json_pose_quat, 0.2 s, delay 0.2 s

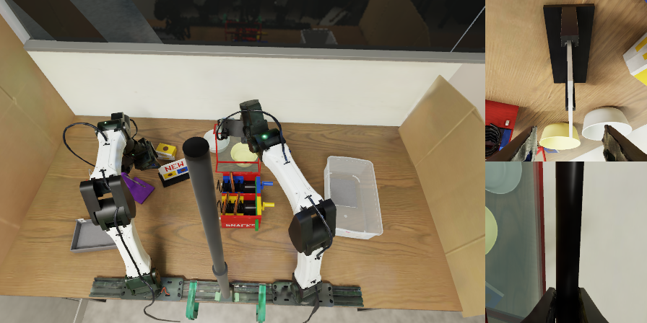R 504 -44 302, 80 16 -58, 59 2 81, 14. L 418 291 157, 18 -38 -91, 90 43 0, 44. Camera -112 -36 1008, 54 0 -84, 3 -100 2
{"right": {"position": [0.504, -0.044, 0.302], "rotation": [0.273, 0.595, 0.661, 0.367], "gripper": 0.014}, "left": {"position": [0.418, 0.291, 0.157], "rotation": [0.182, 0.522, 0.825, -0.115], "gripper": 0.044}}

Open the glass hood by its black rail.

{"right": {"position": [0.509, -0.047, 0.293], "rotation": [0.269, 0.605, 0.660, 0.357], "gripper": 0.000}, "left": {"rotation": [0.183, 0.522, 0.825, -0.114], "gripper": 0.045}}
